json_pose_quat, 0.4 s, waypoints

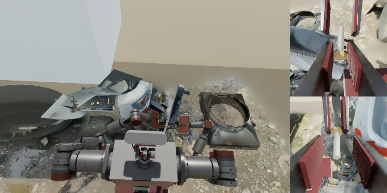R 361 -192 168, 8 91 -42, 100 -9 -1, 31. L 363 -148 170, -2 -78 -63, -100 2 1, 15. Camera -141 11 1361, 55 0 -84, 5 -100 3
{"right": {"position": [0.361, -0.192, 0.168], "rotation": [0.367, -0.622, -0.567, -0.396], "gripper": 0.031}, "left": {"position": [0.363, -0.148, 0.170], "rotation": [0.311, 0.634, -0.642, 0.300], "gripper": 0.015}}

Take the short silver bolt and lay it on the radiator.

{"right": {"rotation": [0.369, -0.618, -0.571, -0.395], "gripper": 0.000}, "left": {"position": [0.363, -0.149, 0.173], "rotation": [0.312, 0.633, -0.641, 0.302], "gripper": 0.000}}
